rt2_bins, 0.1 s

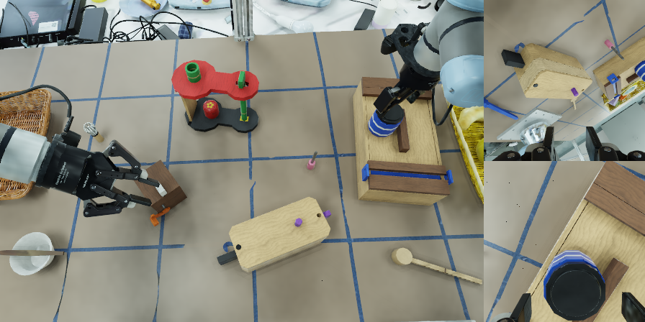R 589 -351 178, 2 1 -100, 41 -91 0, 84. L 360 182 294, -11 -78 -61, 78 -45 44, 34. Camera 174 -3 817, 41 3 -91, -3 -100 -4

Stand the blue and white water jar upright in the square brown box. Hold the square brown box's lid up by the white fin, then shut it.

0 128 128 128 128 128 128 10 127 131 112 147 125 120 157
